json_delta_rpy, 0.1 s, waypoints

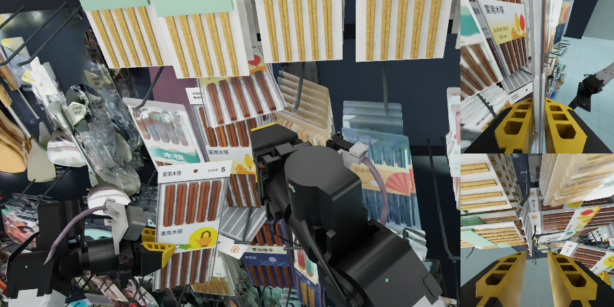R 200 -82 1322, 85 52 -4, -8 5 -100, 30. L 172 110 1111, 46 -83 -31, -87 -49 3, 9. Camera -248 -204 1743, 69 26 -67, 19 -96 -18

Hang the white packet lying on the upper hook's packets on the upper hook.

{"right": {"position": {"x": 8.4, "y": -22.1, "z": 19.4}, "rotation": {"roll": -2.7, "pitch": -4.4, "yaw": -6.2}, "grip": 0.31}, "left": {"position": {"x": -3.0, "y": -0.8, "z": 5.1}, "rotation": {"roll": -0.9, "pitch": -0.3, "yaw": -0.9}, "grip": 0.01}}
